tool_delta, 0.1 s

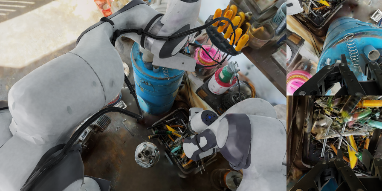R 244 1064 200, -3 100 4, -73 0 -69, 39. L 102 655 394, 2 100 3, -98 1 21, 27. Camera 1286, -1 93 37, 100 1 0

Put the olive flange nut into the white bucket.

R500500500500500500499 L475487515500499529501
